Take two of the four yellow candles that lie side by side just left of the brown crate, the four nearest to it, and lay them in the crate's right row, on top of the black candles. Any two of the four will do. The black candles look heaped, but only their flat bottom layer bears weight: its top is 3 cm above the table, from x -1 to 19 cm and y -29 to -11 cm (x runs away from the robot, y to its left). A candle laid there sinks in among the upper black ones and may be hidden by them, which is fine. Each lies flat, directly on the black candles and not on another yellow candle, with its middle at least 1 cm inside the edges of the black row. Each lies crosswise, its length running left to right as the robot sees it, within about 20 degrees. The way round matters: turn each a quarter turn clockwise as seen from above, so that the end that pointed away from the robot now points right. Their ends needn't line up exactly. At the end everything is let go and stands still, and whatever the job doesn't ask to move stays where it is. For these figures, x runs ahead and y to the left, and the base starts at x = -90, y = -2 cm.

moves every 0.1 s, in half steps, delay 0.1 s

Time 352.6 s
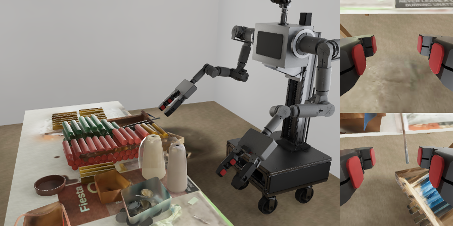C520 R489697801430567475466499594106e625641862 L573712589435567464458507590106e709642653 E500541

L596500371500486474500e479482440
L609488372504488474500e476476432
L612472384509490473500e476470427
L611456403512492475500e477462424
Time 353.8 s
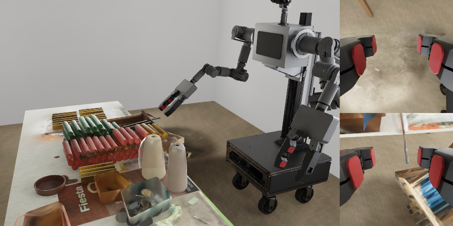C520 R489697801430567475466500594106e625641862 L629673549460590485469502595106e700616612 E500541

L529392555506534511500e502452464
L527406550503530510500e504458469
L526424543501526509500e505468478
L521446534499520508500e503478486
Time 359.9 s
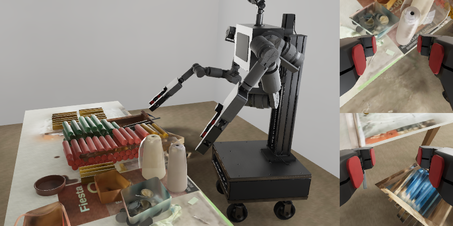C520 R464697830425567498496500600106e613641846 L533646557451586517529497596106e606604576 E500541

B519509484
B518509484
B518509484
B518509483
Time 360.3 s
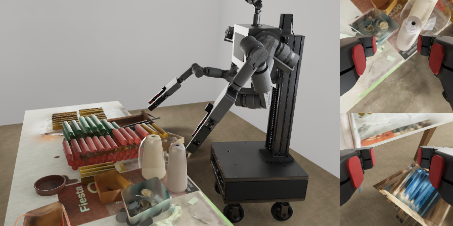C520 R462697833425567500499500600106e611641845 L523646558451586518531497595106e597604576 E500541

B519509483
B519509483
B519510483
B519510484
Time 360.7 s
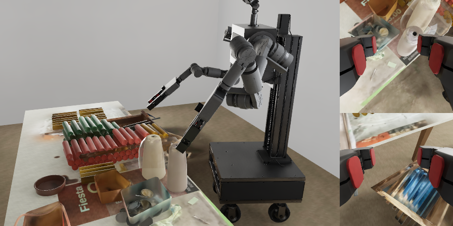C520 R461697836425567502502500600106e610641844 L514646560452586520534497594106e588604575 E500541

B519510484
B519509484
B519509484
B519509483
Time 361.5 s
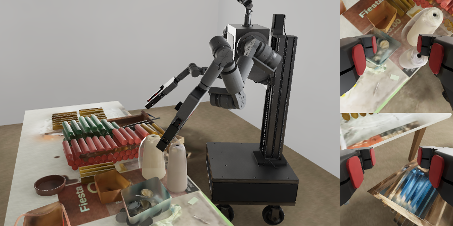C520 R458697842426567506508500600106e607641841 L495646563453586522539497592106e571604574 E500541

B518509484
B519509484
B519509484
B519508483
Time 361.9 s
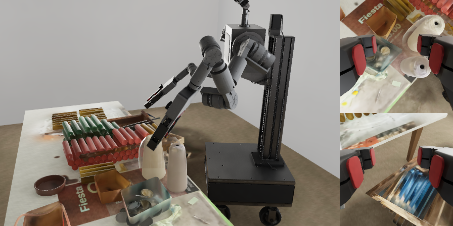C520 R457697845426567508511500599106e606641840 L486646565454586524542497591106e561604574 E500541

B519508483
B519508483
B519508483
B520507484
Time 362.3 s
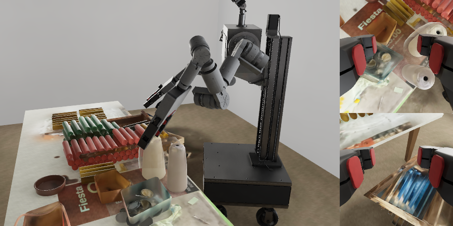C520 R455697848426567510514500599106e605641839 L477646567455586525544497590106e552604574 E500541

B520507484
B520507484
B520507483
B520507483
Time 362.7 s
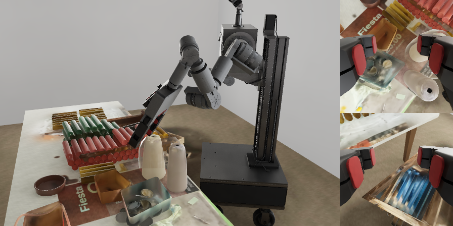C520 R454697851426567513517500599106e603641837 L466646570455586526547497588106e542604575 E500541

B520507483
B520507484
B520506484
B520506484
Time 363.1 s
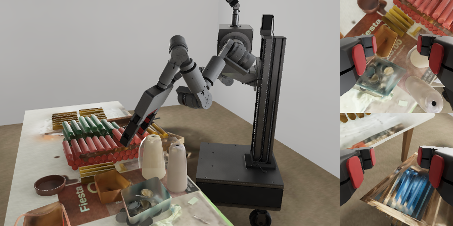C520 R453697854427567515519500598106e601641837 L458646573456586528550497587106e534604576 E500541

B520506483
B520507483
B520507483
B520507483
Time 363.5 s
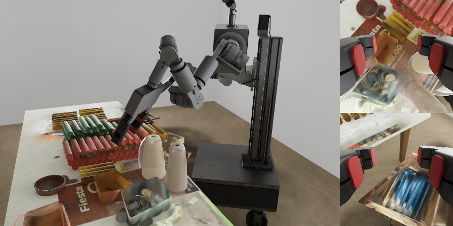C520 R452697858427567517522500597106e600641836 L448646577457586529552497585106e523604577 E500541

B520507484
B520507484
B520507484
B520507484
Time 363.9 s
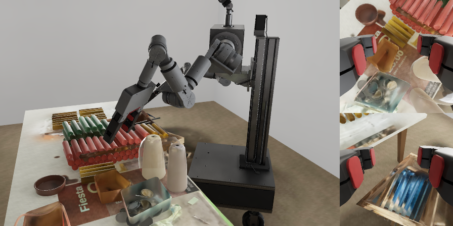C520 R451697862428567519525500597106e598641835 L439646581458586530555497584106e514604578 E500541

B520507483
B520507483
B520507483
B520507484
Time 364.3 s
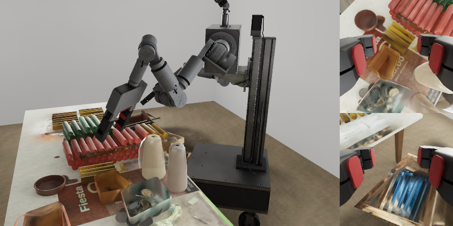C520 R450697865428567521528500596106e596641834 L431646584459586531557497582106e506604580 E500541

B520507484
B520507484
B520507483
B520507483
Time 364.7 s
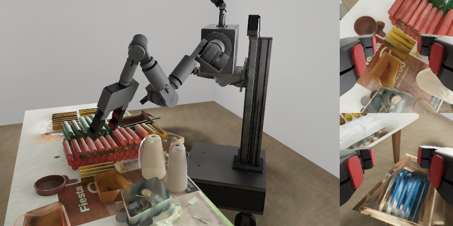C520 R449697868429567523530500595106e595641833 L422646588460586532559497580106e497604582 E500541

B520507483
B520507483
B520507484
B520507484
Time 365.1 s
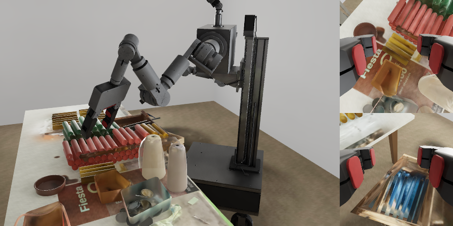C520 R449697872430567525533500594106e593641833 L413646593461586534562497579106e488604584 E500541

B520507484
B520507483
B520507483
B520507483
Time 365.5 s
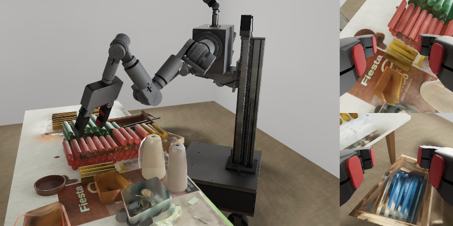C520 R448697875430567527536500593106e591641832 L404646597462586535564497577106e479604587 E500541

B520507483
B515505488
B511503492
B507502496
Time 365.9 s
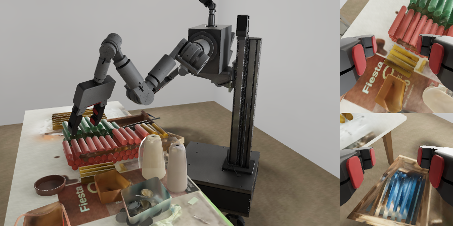C520 R448697879431567529539500592106e590641831 L396646603463586536566497575106e471604589 E500541

hold
hold
hold
hold
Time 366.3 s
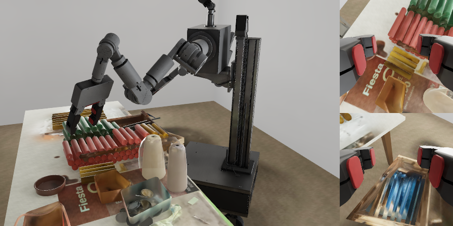C520 R448697880431567530539500592106e590641831 L395646603463586536567497575106e469604590 E503542

hold
E720535
E720535
E677514
E607501
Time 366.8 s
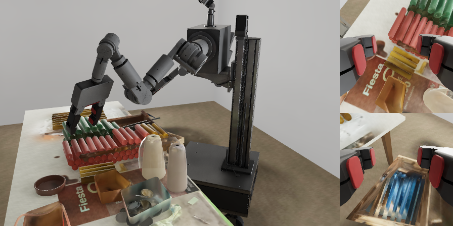C520 R448697880431567530539500592106e590641831 L395646603463586536567497575106e469604590 E528548

E535500
hold
hold
hold
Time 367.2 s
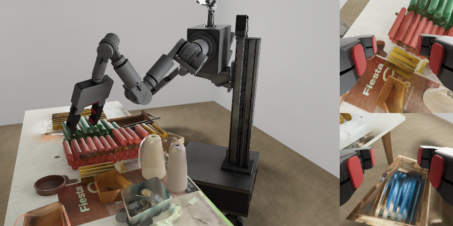C520 R448697880431567530539500592106e590641831 L395646603463586536567497575106e469604590 E544548

L497506501e502504501
L492522503504504500500e504506502
L486542503509508499500e506508501
L484562502512510498500e508510501
L485582500512512498500e511512500
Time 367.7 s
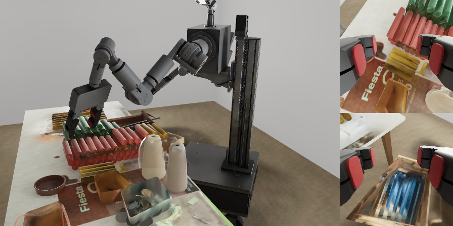C520 R448697880431567530539500592106e590641831 L392651604465584541570495571106e470605590 E544548

L487598499512512498500e513514501
L494608498512510498500e513514501
L503612497511508500500e513514501
L513610499509508499500e513514501
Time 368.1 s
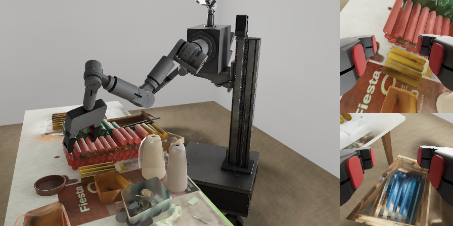C520 R448697880431567530539500592106e589641831 L390672604469580551576488564106e472608590 E544548

L519600502507508499500e511510500
L519578502504506500500e509508499
L513546501e506508501
L504518500e504504502
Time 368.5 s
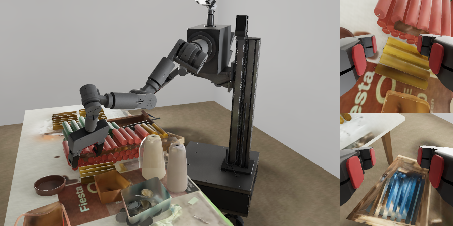C520 R448697880431567530539500592106e589641831 L394691604472578556579485560106e474610590 E544548

L503506499
hold
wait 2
L497510501
L496520500
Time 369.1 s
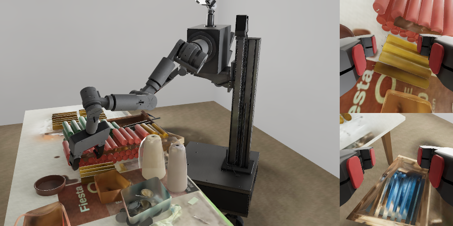C520 R448697880431567530539500592106e589641831 L395692604472578556578485560106e475611590 E544548

L496524498
L496526498
L496526500
L497526501502500501500
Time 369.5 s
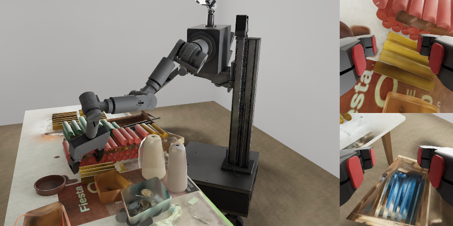C520 R448697880431567530539500592106e589641831 L394698604472578556578485560106e474610590 E544548

L497526501
L498524499
L506518502
L514512504
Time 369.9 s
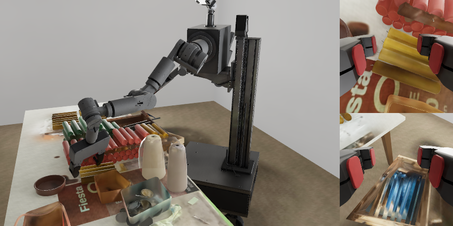C520 R448697880431567530539500592106e589641831 L394703604472578556579485560106e474610590 E544548

L519506506
L525504508
L527502509
L527502509
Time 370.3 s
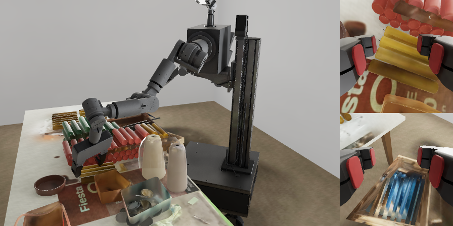C520 R448697880431567530539500592106e590641831 L397703605471577556579486560106e477614591 E544548

L527502509
L527502509
L527502509
L527502509
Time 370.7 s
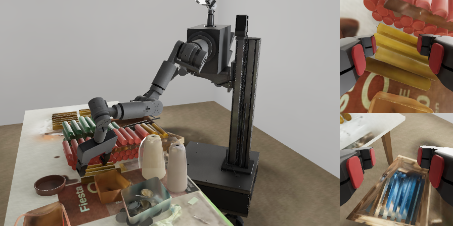C520 R448697880431567530539500592106e590641831 L402703607471577556579486560106e481619594 E544548

L527502509
L527502509
L527502509
L527502509
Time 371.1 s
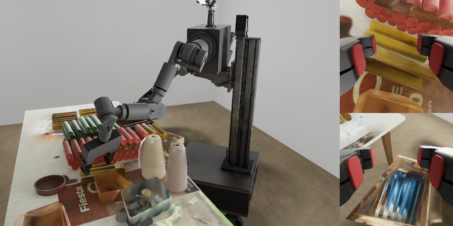C520 R448697880431567530539500592106e590641831 L407703609471577556579486560106e485623597 E544548

L527500509
L527500509
L525502508
L525502508
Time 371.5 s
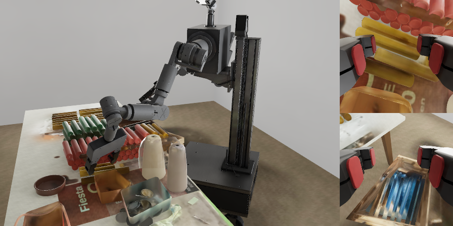C520 R448697880431567530539500592106e590641831 L412703611471577556579486560106e489627599 E544548

L519494506
L514488504
L506482501499496497500
L501476498499494497500
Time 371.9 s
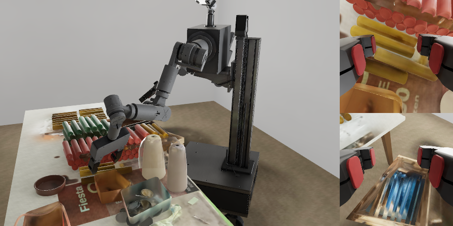C520 R448697880431567530539500592106e589641831 L416701612472578556578485560106e490628601 E544548

L500476496495486491500
L501476492493476486500
L503476493491472485500
L505478493491474485500
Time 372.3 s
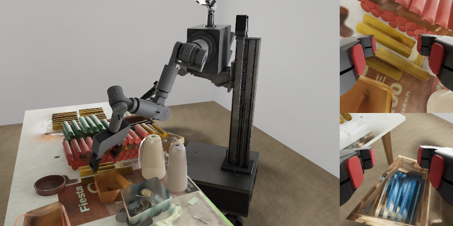C520 R448697879431567530539500592106e589641831 L416696610470582549568482571106e489629605 E544548

L505478493491474485500
L504476491491474485500
L502486496495484491500
hold
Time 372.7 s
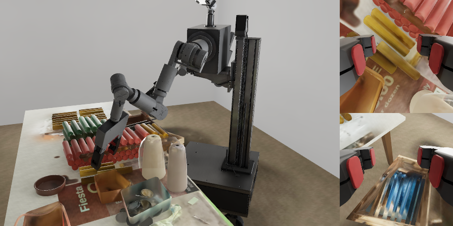C520 R448697879431567530539500592106e589641831 L417692608471587539553481583106e486630611 E544548

hold
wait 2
L511496500496492494500
L520492500494482489500
L523492501493478486500
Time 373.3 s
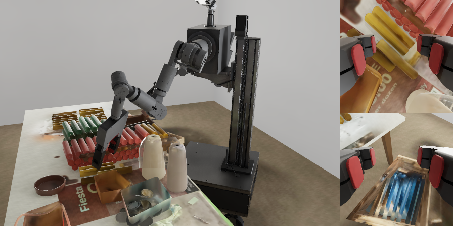C520 R448697880431567530539500592106e589641831 L418691608472589535547481586106e486630613 E544548

L523492501492476488500
L523492501492478488500
L525494502493478486500
L523496501493476486500
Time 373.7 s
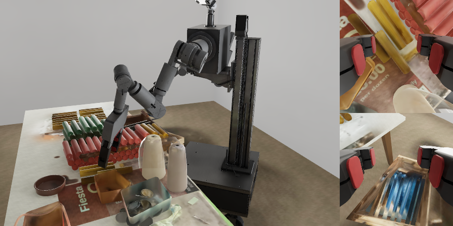C520 R448697879431567530539500592106e589641831 L423689609475593526531482593106e484631619 E544548

L523498501492476488500
L525502502490476487500
L525506502491476485500
L525508502493476486500
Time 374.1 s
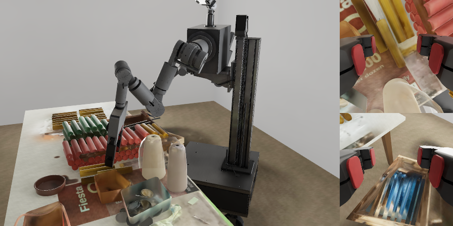C520 R448697879431567530539500592106e589641831 L428689609481597517512486598106e483631625 E544548

L524506499493476486500
L526506500491478485500e486492544
L523506501490478487500e485490550
L523506501492476488500
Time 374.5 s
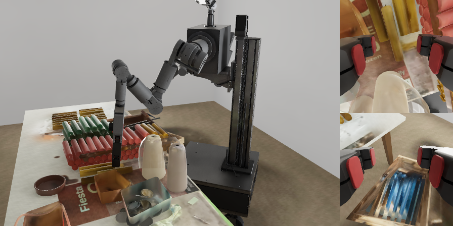C520 R448697879431567529539500592106e589641831 L433690609489599508494491599106e481630632 E544548

L526506500493474486500
L523508501493476486500
L519510502492478488500e488484549
L511514500494488493500e494488550
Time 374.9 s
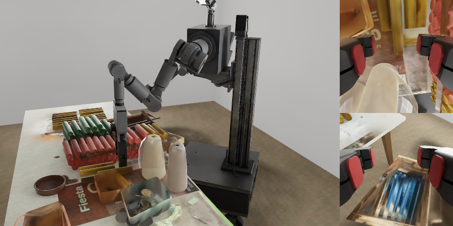C520 R448697879431567529539500592106e589641831 L438692609498600501476498597106e480629638 E544548

L506518501
L504524500
L503526499
L500526500e505498524
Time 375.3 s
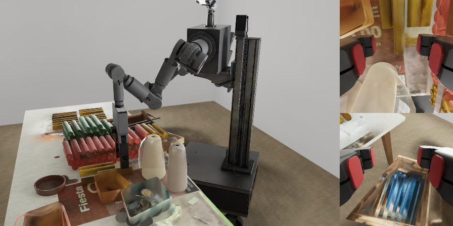C520 R448697880431567530539500592106e589641831 L439696609500600499473501596106e480628645 E544548

L499526502e503494528
L499524502
L500526500
L500526500500500500463
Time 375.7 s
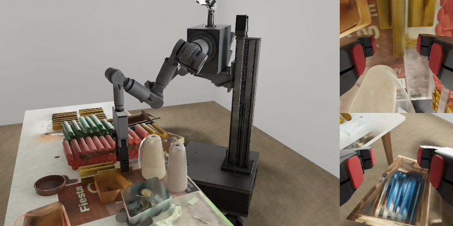C520 R448697880431567530539500592106e589641831 L439701609499600499473500596106e482628648 E544548

L500526500500500500463
L500526500500500500510
L500526500e508500512
L500526500e506500511
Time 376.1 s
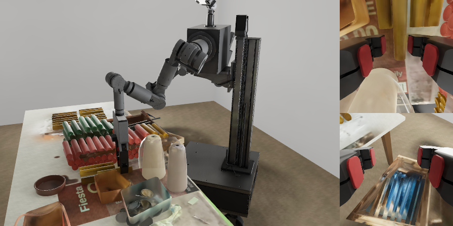C520 R448697880431567530539500592106e589641831 L439707609500600500473500596070e485630649 E544548

L503526499
L500518500500500500467
L500514500500500500473
L500508500500500500469
